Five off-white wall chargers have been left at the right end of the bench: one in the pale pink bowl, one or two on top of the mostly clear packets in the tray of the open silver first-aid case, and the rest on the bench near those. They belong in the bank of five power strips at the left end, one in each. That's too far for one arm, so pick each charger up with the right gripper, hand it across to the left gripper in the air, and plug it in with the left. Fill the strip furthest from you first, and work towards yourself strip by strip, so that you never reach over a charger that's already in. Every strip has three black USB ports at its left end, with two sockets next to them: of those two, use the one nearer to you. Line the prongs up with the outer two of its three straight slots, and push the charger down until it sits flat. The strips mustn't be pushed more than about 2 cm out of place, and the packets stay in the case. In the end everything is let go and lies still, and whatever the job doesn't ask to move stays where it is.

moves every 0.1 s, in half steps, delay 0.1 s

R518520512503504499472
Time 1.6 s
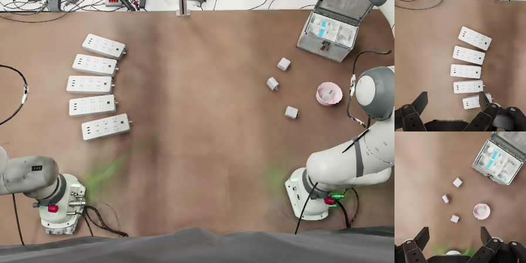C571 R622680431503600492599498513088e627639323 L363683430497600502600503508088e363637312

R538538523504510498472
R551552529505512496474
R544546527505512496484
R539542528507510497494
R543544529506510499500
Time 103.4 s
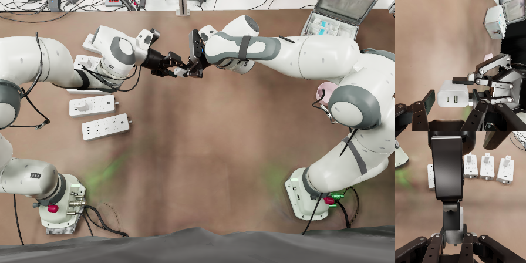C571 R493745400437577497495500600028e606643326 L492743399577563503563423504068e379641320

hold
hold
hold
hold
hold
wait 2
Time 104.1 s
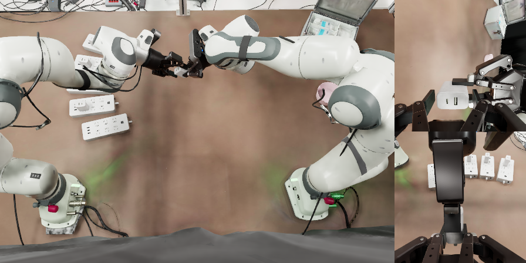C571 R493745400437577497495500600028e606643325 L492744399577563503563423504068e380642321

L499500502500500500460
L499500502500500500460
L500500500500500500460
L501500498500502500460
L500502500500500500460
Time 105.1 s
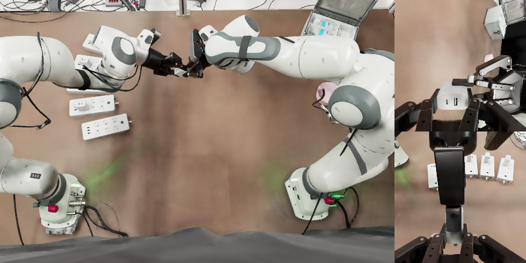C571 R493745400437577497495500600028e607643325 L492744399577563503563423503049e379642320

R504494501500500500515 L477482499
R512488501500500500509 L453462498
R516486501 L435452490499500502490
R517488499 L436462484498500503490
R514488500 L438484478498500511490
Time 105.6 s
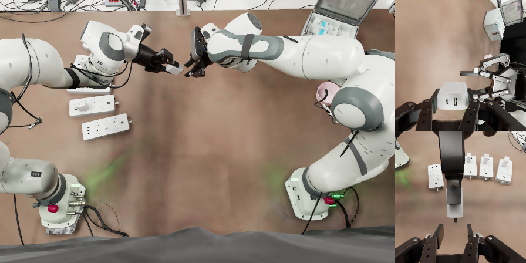C571 R495742400436577497495500600044e608642324 L483737399577564503564423503049e377638312

R514488500 L432492476497498515490
R517486499 L431498471496496517490
R516488498 L433502467495496516490
R516488498 L433510467496498517490
R514488500 L433512470496498517490
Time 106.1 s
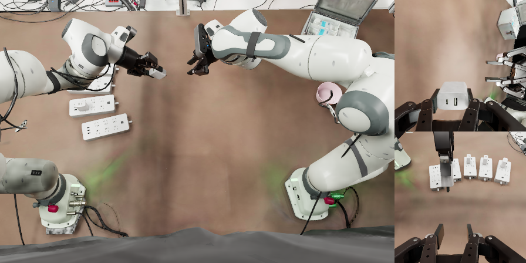C571 R498738400436577497495500600044e610640320 L466737392568574503573432507049e375634297

R516490501 L436514467496496517490
R516488501 L437518465496496517490
R516488498 L437520465496496517490
R516488498 L437520465496498517490
R516488498 L438518466497498515490
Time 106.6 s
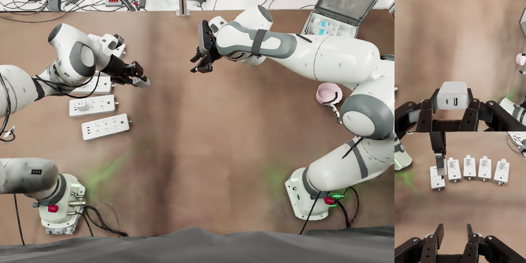C571 R502734400436577497495500600044e611639317 L449742384556583502582444510049e375633285

R516488501 L438518466497496515490
R516488501 L437520465496496517490
R516488498 L438520466498496518490
R516488498 L437520468498496518490
R516488498 L437520465499494516490
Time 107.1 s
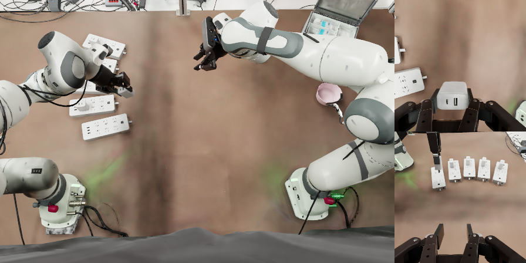C571 R505730400436577497495500600044e613637314 L434747376543590502589457514049e375634273

R516488501 L437520465497494515490
R516490501 L438520466499496516490
R514488500 L437520468498496518490
R516488498 L437520468498496518490
R516488498 L437522465498496518490
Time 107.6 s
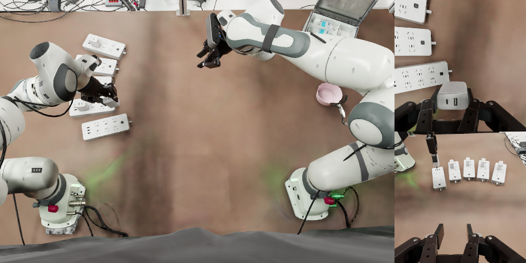C571 R508726400436577497495500600044e615636311 L418753367530596501594471518049e377636262

R516488501 L438524466499496516490
R516488501 L440526467499494516490
R516488501 L441530470499494516490
R517488499 L442534471498496518490
R517490499 L444538472499496516490
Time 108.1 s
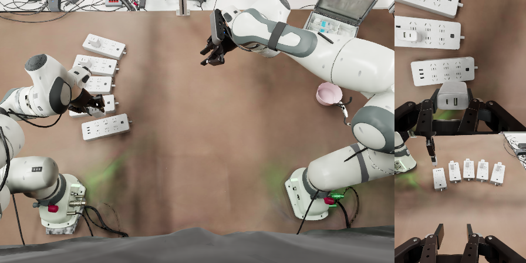C571 R511722401436577497495500600044e616635308 L402760359515599500597485521049e379640254

R516490501 L451546477501494517490
R516490501 L456552480501494517490
R514490500 L472556488500496514490
R513492499 L483552496501498510490e522488543
R510494499 L490544501500498507490e521488545
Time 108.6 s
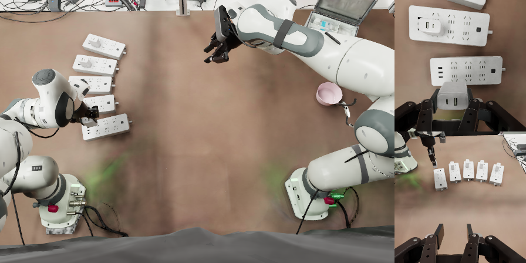C571 R514718401436577497495500600044e617635306 L392772353502600500597498524049e382640256

R507500500 L496522499
R507500500 L499518502
R509500501 L499520502
R509498501 L499526502
R507500500 L498520503
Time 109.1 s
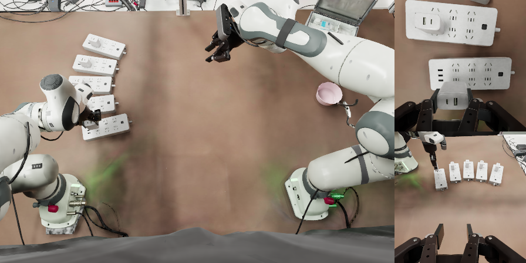C571 R516717401436577497495500600044e618635305 L391779353500600500597500525049e383637264

R506500499 L499516502
R504500501 L500514500
R507500500 L497516501
R507500500 L497516501
R506502502 L497510501e511502509
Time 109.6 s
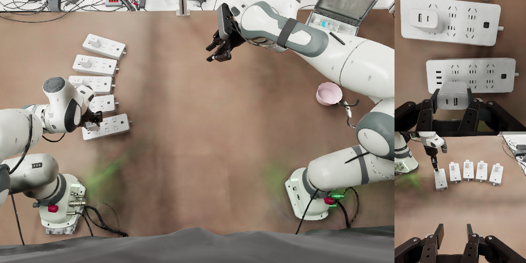C571 R516716401436577497495500600044e618634304 L391783353500600500597500525049e383636270

R504504501 Le514504497
R503504499
R503504499
R502504501
hold
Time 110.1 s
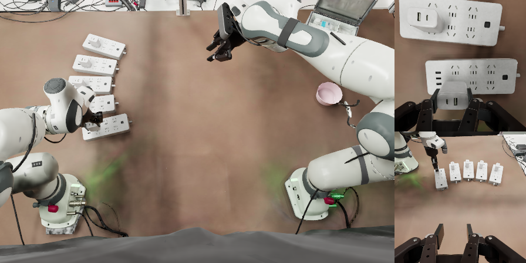C571 R517716401436577497495500600044e618634304 L391784353500600500597500525049e384636272

hold
hold
hold
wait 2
L499512497
L499520494502498501490
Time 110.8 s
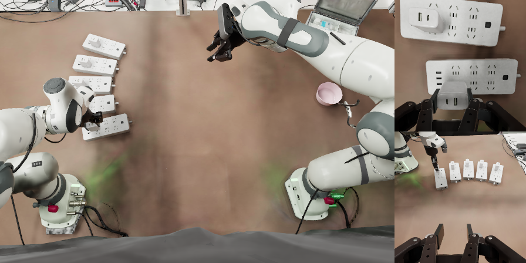C571 R517716401437577497495500600044e618634304 L391784353500600500597500525049e385636272

L499520497
L498512499
L499508502
L502508501
L505506503
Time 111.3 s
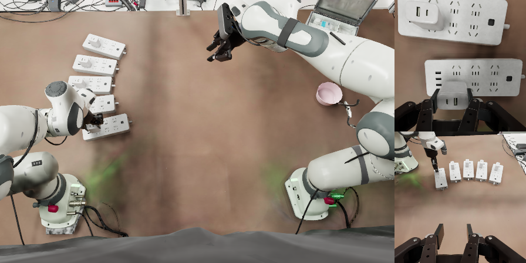C571 R517716401437577497495500600044e618634304 L391787352499600500597500526049e384635276

L506502502
L509504501
L504504501
Le511502502
L497502501e511504498
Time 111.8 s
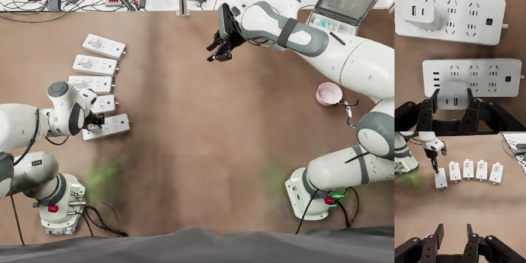C571 R517716401437577497495500600044e618634304 L392788353499600501597501526049e384635277

L496500499
L494500498
L492502497
L492502497
L494502498
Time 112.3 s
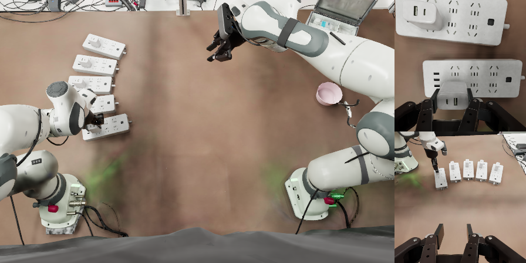C571 R517716401437577497495500600044e618634304 L391788353499600500597500526049e386635277

L500500500
L503500502
L503500502
L503502499
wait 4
L502506501
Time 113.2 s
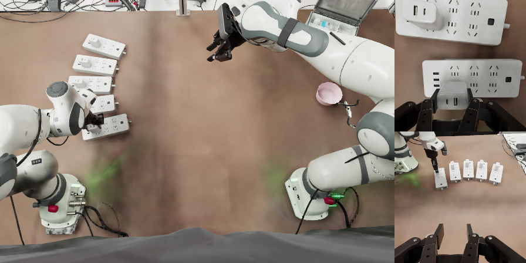C571 R517716401437577497495500600044e618634304 L391788353499600500597500526049e386635277

L500512500
L500512500
L499510502
L499508502
L499508502
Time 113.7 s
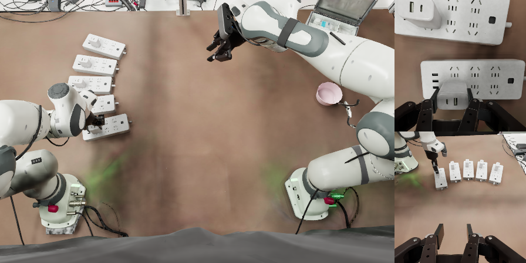C571 R517716401437577497495500600044e618634304 L392791352499600501597500526049e385635281

L499506502
hold
L500502500
L499504502
L499504502
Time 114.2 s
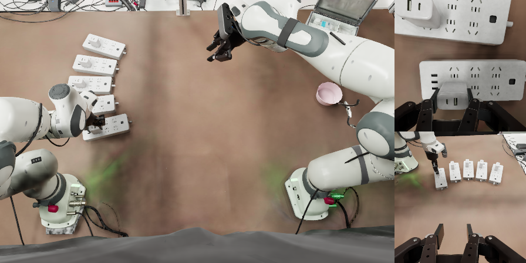C571 R517716401437577497495500600044e618634304 L392792353499600501597500526049e384635284

L499504502e508502503
L498504499e508502503
L499504497
L500500500
L500500500
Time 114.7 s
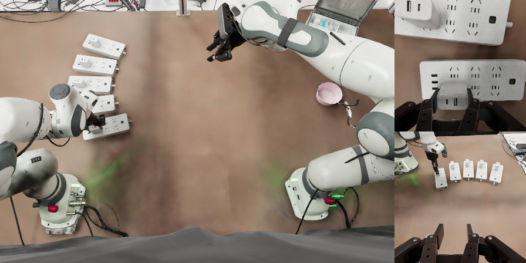C571 R517716401437577497495500600044e618634304 L392792353499600501597500526049e385635283

L501490498
L501490498
L500492500e506502480
hold
hold
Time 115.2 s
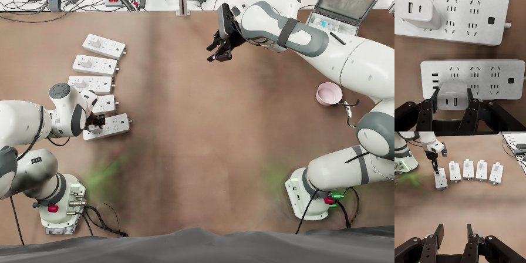C571 R517716401437577497495500600044e618634304 L392790353499600501596501526049e385635281

hold
hold
hold
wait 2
L500504500
L500508500
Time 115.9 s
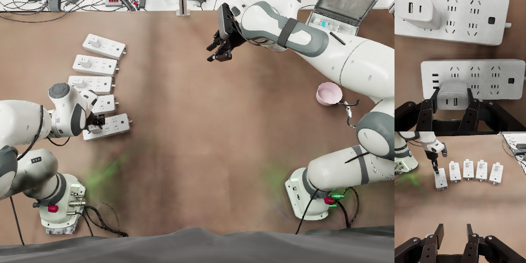C571 R517716401437577497495500600044e618634304 L392790353499600501597501526049e385635281

L500508500
L499504502
hold
hold
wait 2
L498500499
